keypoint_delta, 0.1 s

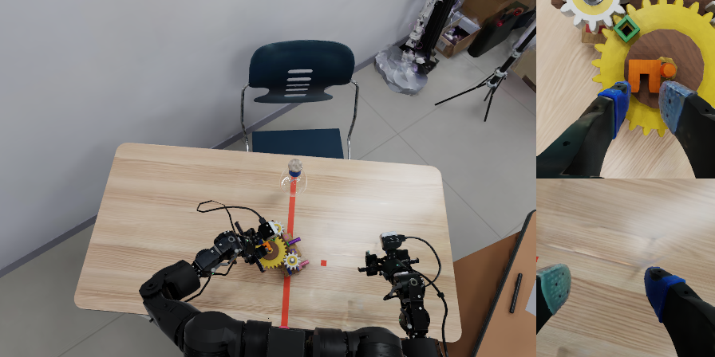R 329 1099 300, -10 77 63, 99 0 16, 50. L -5 1144 327, 45 87 23, 49 -2 -87, 21. Camera 1249, 1 90 44, 100 -1 0

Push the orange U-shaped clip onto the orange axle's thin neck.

R500500500495500499504500501 L496498510486503524506501487
